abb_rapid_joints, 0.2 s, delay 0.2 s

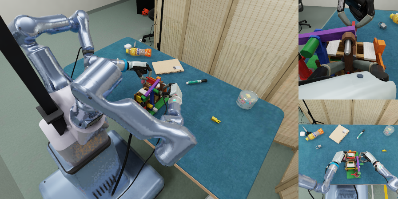R joints 16 -95 46 -80 -129 18 61, 403 -111 130, -15 91 -39, 99 17 1, 13, tips -6 78 131, -4 116 138, -12 86 85, -30 85 81, -49 91 78. L joints -74 -93 -10 -108 14 78 10, 399 -15 155, 0 -77 -64, 100 5 -5, 6, tips -8 79 131, -6 111 137, 5 86 86, 23 87 81, 41 93 79. Camera -130 -521 780, 49 47 -73, 68 -73 0
T_ROB_R: MoveAbsJ [16.0,-94.8,46.4,-79.9,-129.4,18.1,61.4], vmax, fine, tool0;
T_ROB_R: g_MoveTo 13.1;
T_ROB_R: Set_thumb [-5.9,78.1,131.2];
T_ROB_R: Set_index [-3.9,115.9,138.0];
T_ROB_R: Set_middle [-12.1,86.0,85.1];
T_ROB_R: Set_ring [-30.1,85.5,80.6];
T_ROB_R: Set_little [-49.2,91.0,77.9];
T_ROB_L: MoveAbsJ [-73.7,-93.1,-9.5,-108.4,14.4,78.3,10.2], vmax, fine, tool0;
T_ROB_L: g_MoveTo 5.9;
T_ROB_L: Set_thumb [-8.1,79.0,131.3];
T_ROB_L: Set_index [-5.8,111.5,137.5];
T_ROB_L: Set_middle [4.7,86.0,85.6];
T_ROB_L: Set_ring [22.6,87.0,81.0];
T_ROB_L: Set_little [41.2,93.4,78.5];

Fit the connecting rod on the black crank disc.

T_ROB_R: MoveAbsJ [15.5,-96.4,47.7,-80.9,-129.5,15.9,59.5], vmax, fine, tool0;
T_ROB_R: g_MoveTo 0.0;
T_ROB_R: Set_thumb [-5.9,77.7,131.3];
T_ROB_R: Set_index [-3.9,115.7,137.9];
T_ROB_R: Set_middle [-12.1,85.9,85.2];
T_ROB_L: MoveAbsJ [-73.7,-92.9,-9.4,-108.5,14.5,78.0,10.1], vmax, fine, tool0;
T_ROB_L: g_MoveTo 0.0;
T_ROB_L: Set_thumb [-8.1,78.8,131.3];
T_ROB_L: Set_index [-5.8,111.4,137.4];
T_ROB_L: Set_ring [22.6,87.0,81.1];
